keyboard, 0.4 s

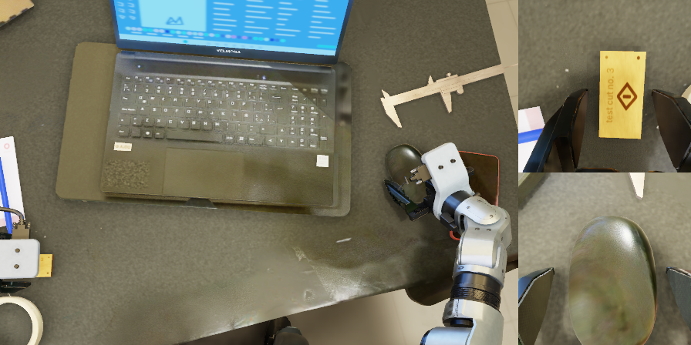R 304 838 205, -31 72 62, 90 0 44, 81. L -287 838 56, 37 93 1, 2 0 -100, 48. Camera 857, 7 97 23, 100 -7 0

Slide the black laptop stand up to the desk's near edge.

R> r33 L> d3 r49 w11 k2 q5 l1
